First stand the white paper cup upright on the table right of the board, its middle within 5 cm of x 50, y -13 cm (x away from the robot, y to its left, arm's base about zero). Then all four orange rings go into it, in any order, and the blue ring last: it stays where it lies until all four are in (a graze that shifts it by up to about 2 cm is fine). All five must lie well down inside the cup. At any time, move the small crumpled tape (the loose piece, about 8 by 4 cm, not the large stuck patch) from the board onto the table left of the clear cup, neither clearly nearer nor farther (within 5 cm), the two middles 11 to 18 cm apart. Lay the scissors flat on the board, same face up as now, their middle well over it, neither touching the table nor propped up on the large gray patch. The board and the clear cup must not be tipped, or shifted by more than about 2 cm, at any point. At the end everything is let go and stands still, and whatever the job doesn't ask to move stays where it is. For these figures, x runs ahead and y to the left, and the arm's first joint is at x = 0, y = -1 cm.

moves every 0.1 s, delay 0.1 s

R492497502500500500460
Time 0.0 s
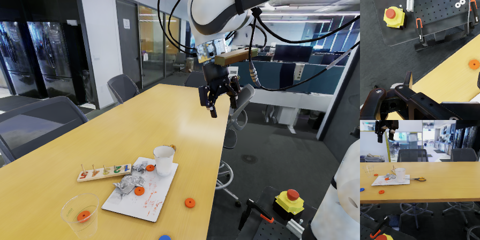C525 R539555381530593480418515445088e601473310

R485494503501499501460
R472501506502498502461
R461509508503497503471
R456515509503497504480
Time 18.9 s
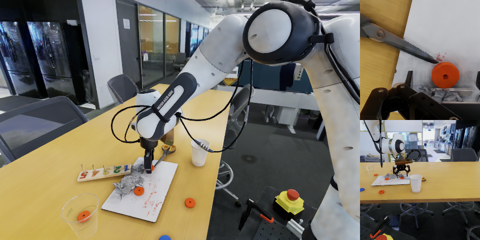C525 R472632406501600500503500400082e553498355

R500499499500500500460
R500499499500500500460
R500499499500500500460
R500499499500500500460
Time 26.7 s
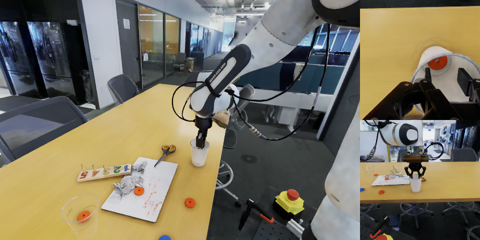C525 R528616421501600499467499406041e580479342

R496505504
R496505504
R497505503
R498504502
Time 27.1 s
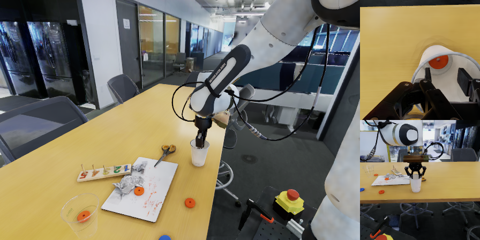C525 R528616421500600500467500406041e580479343

R498503501
R499501501
R499500501
R499500502
R499490502
R499479501
R498458501
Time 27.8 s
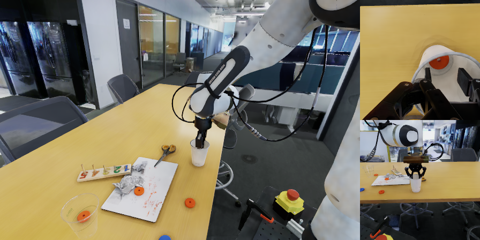C525 R528617422500600500467500406041e580479343

R498438499
R487429488499504499500
R476429476499508499500
R467449467499511499540
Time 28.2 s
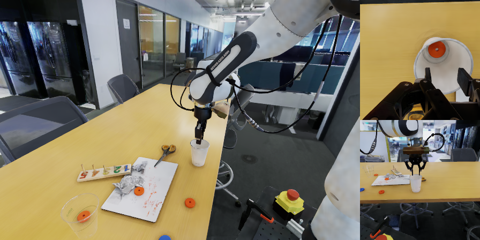C525 R525603422499600500466500406041e583476337

R463469462499512499540
R463485462499512498540
R474494471499510498535
R475500473499510498526
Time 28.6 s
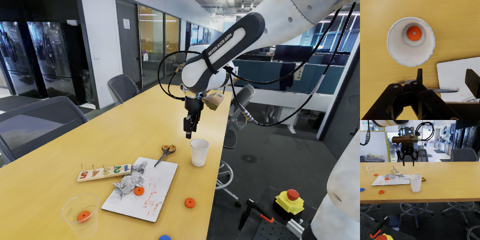C525 R514593412498600501459500409065e585474329

R474503473499511498518
R470506470499512498510
R475506475499510498500
R473509476499511498500
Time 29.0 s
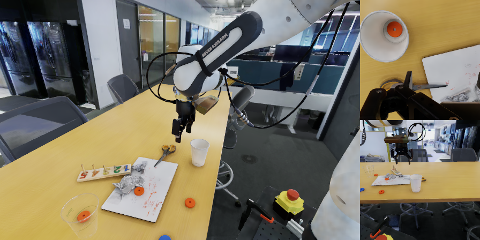C525 R506594404498600500451499413087e583475329

R471512477500511498500
R466514475500512499500
R471512481501510499500
R470514482501510498500
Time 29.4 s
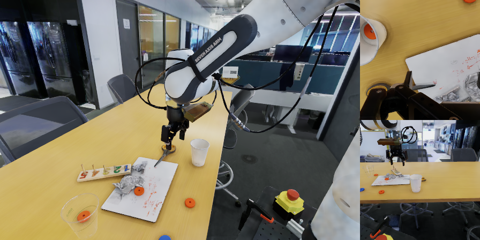C525 R498597396499600499444498417087e580475329

R469515482501511498500
R465518480501512498500
R471515485502510498500
R470518485502509498500
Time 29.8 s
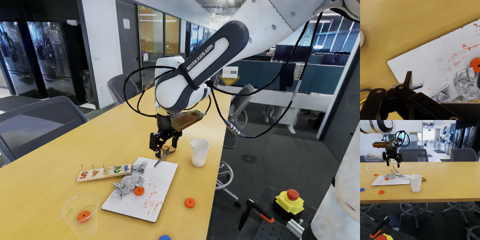C525 R490602388498600498437497423087e577477331

R470520485502510498500
R467523482502511498500
R472519486502509498500
R472523486502509498500
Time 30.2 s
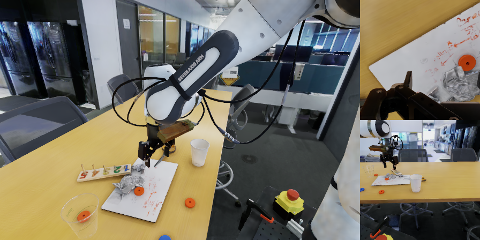C525 R482607382498600498430497428087e571479334

R471525486502509498500
R469530484502510498500
R474525488502508498500
R477528490502508498500
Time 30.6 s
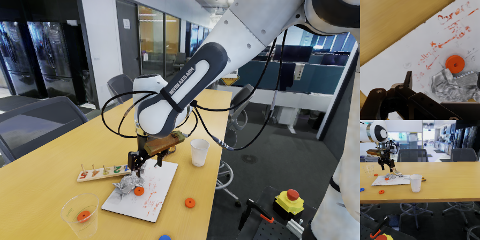C525 R475614376498600497425497434087e566482337

R480529494502507498500
R483529497503507498500
R485527498503506498500
R487523500503506498500
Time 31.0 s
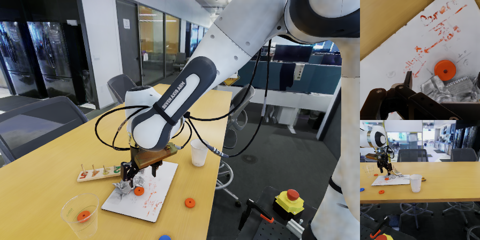C525 R470622372498600497422497438087e560486340

R490515502503504498500
R493512505503503498500
R495511506503502498500
R496511506504502498500
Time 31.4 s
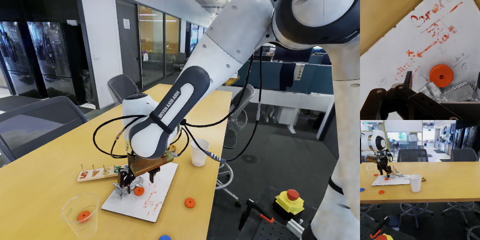C525 R468627371498600496420497440087e556488342

R497512506504502498500
R497513505504502498500
R497513505503501498500
R497511505503501498500
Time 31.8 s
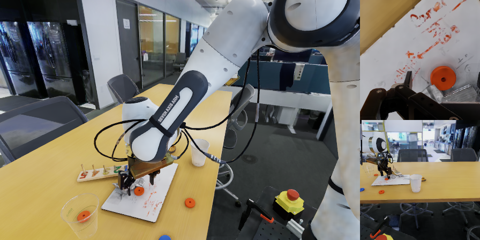C525 R468630371499600497420497441087e555490343

R497507506503501498500
R496504506504501498500
R497502506504501498500
R497502505504501498500
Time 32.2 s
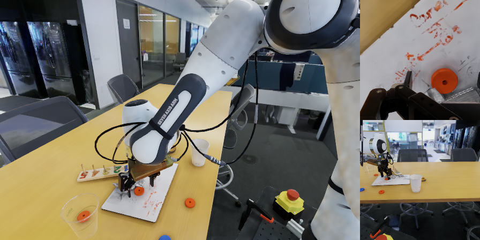C525 R468632371499600496420497441087e554491344

R497502505503501498500
R497502505503502498500
R498502505503502498500
R498502505503502498500
R498502505503501498500
R498502505503501498500
R498502505503501498500
R498502505503501498500
R498502505503501498500
R498502503503501498500
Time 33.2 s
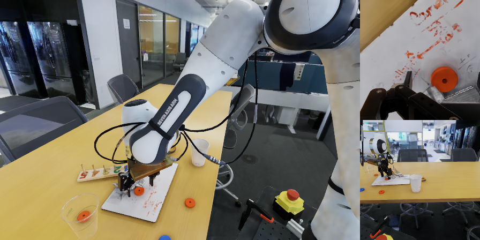C525 R468632372499600497420497441087e554491343

R499502502
hold
hold
R502500501
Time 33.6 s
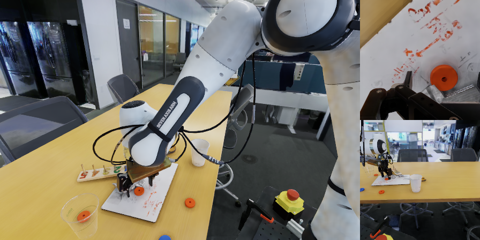C525 R467632372499600499419499441087e553491343

R502499501
hold
hold
hold
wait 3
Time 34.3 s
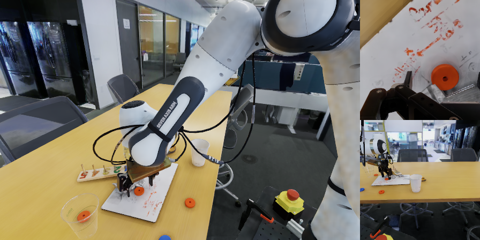C525 R467632372500600500419500441087e552491343

hold
hold
hold
R499499499500500500492
